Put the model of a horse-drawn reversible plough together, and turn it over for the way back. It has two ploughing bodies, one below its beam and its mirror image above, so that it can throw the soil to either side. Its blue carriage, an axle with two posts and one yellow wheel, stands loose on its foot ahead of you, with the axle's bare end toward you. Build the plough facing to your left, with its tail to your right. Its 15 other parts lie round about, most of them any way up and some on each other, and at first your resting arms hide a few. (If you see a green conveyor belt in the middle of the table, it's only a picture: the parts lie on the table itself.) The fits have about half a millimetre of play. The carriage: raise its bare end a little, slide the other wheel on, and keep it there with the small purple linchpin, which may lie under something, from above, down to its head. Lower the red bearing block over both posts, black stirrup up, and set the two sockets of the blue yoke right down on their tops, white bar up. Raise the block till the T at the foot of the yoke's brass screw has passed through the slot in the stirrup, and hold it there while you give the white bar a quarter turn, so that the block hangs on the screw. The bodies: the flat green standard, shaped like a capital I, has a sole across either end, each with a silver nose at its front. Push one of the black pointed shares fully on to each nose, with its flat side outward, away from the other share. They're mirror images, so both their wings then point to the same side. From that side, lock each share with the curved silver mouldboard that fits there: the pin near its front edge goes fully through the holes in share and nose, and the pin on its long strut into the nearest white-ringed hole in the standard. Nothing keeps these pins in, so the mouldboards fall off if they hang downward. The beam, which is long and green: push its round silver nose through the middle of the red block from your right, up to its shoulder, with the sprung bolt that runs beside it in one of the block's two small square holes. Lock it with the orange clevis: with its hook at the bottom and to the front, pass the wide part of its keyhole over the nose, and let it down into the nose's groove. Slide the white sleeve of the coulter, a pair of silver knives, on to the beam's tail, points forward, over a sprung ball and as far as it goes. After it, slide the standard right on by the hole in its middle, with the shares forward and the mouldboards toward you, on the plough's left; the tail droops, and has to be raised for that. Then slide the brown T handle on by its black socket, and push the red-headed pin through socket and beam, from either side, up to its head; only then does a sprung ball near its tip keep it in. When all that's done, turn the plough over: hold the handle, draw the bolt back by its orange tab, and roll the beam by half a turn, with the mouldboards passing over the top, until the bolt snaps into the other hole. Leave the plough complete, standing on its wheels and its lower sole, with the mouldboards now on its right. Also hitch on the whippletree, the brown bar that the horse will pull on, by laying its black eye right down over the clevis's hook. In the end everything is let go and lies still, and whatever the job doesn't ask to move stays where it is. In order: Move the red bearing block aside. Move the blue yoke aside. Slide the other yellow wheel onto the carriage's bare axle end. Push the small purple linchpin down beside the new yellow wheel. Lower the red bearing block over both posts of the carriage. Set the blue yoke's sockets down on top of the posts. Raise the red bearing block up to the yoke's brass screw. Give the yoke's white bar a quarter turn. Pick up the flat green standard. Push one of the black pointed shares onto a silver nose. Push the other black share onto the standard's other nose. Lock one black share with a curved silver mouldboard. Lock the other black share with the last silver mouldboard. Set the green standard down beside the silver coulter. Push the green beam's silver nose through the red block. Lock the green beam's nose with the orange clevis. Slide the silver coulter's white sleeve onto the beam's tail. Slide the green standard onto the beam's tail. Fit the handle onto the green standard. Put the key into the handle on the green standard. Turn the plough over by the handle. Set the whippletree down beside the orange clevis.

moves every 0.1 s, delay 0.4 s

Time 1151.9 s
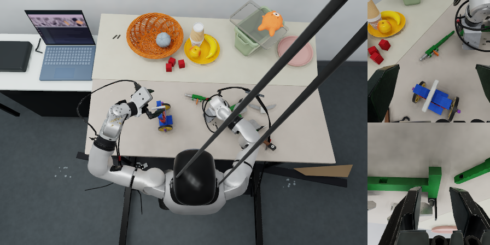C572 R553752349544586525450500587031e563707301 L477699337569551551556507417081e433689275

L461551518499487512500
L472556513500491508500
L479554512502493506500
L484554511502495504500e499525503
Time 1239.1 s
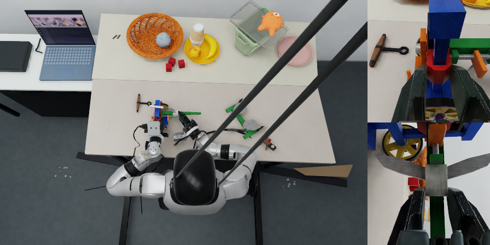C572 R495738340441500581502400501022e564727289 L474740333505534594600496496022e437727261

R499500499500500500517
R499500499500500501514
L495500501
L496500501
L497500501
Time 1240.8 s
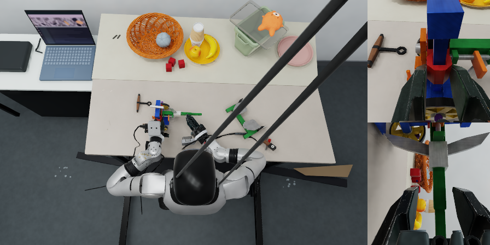C572 R505739335442500581501400501037e572725284 L475740333507534594600495495022e437727261

hold
hold
R517500501489509502540
R532500502477518505540
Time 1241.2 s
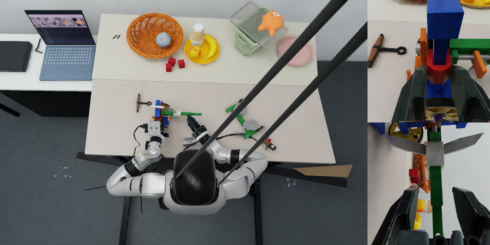C572 R505738334441499581502400500037e573724283 L475740333507534594600495495022e437727261

R543499504469524507531
R544498504467525508512
R545498504467525508500
R546499502466525508500
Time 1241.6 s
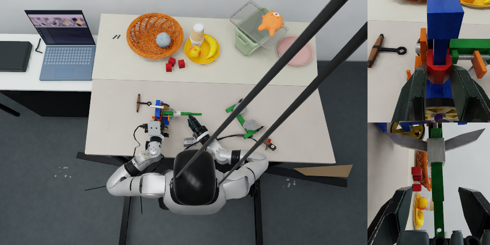C572 R509739334445504583503400507060e574724282 L475740333507534594600495495022e437727261

R547500502466525508500
R548501501466526507500
R547500501467526508500
R548502501466523509500
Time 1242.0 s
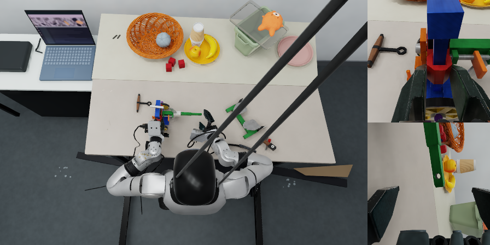C572 R524739336470535589519411542081e578722280 L475740333507534594600495495022e437727261

R532502499477518505500
R531501499477520505500e510453512
R531502497472522506500e507448513
R539507494463527510500
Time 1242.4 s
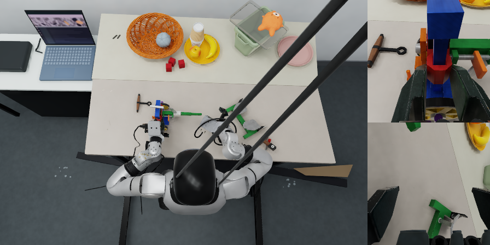C572 R540739336489566574541435564081e577718284 L475740333507534594600495495022e437727261

R542513491460529512500
R540526493464526510500
R542530496468525507500
R540536498473522505500
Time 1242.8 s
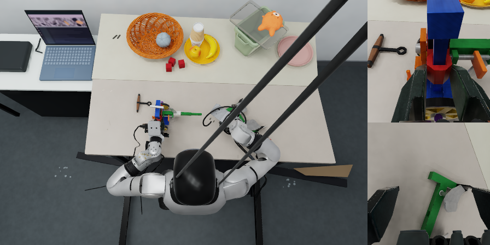C572 R550738338500580560554449567081e580707287 L475740333507534594600495495022e437727261

R536539499476519504500
R525526499486513502500
R516509500495507500500
R508497501500503500500
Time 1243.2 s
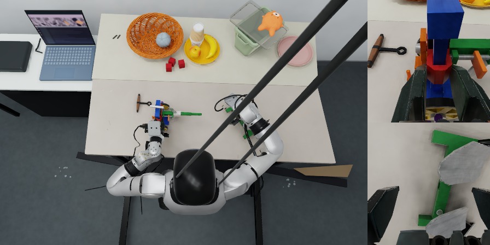C572 R564746336501599516579489560081e578695292 L475740333507534594600495495022e437727261

R504497502
R503497502
R502496503
R500497502
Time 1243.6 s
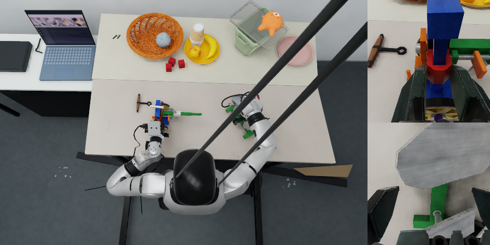C572 R570754335500600499586500550081e573696296 L475740333507534594600495495022e437727261

R501498501
hold
hold
hold
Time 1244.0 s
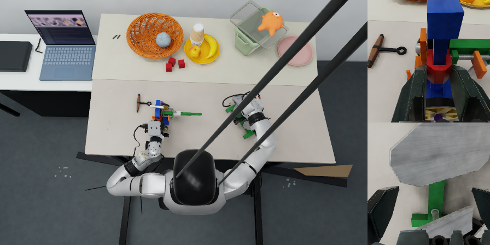C572 R571754336500600499587500550081e573696296 L475740333507534594600495495022e437727261

R500503500500500500460
R501506501500500500460
R501507501500500500468
R500509500500500500486
R500509499500500500495
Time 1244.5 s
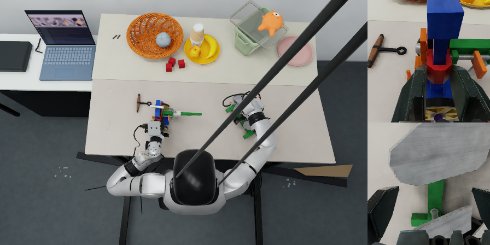C572 R571754336500600499587500549075e573696296 L475740333507534594600495495022e437727261

R499510499
R498508500
R498509500
R498509500
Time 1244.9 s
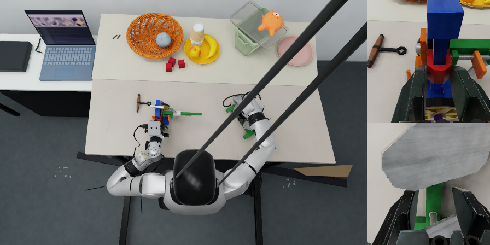C572 R572755336500600500587500549037e573697297 L475740333507534594600495495022e437727261

R498510500
R498509500
R498506500500500501464
R498503499500500501464
